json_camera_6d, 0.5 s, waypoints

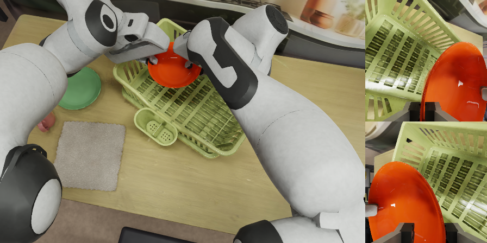R 36 -146 843, -54 21 81, 81 37 45, 29. L -90 -169 858, 56 43 71, 80 -5 -60, 4. Camera 1016, 0 -37 -93
{"right": {"position": [0.036, -0.146, 0.843], "rotation": [0.204, -0.907, 0.367, 0.814, 0.366, 0.452], "gripper": 0.029}, "left": {"position": [-0.090, -0.169, 0.858], "rotation": [0.221, -0.901, 0.373, 0.797, -0.054, -0.602], "gripper": 0.004}}

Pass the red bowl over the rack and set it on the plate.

{"right": {"position": [0.057, -0.148, 0.814], "rotation": [0.170, -0.923, 0.345, 0.829, 0.324, 0.456], "gripper": 0.028}, "left": {"position": [-0.095, -0.170, 0.855], "rotation": [0.215, -0.903, 0.372, 0.797, -0.058, -0.601], "gripper": 0.000}}
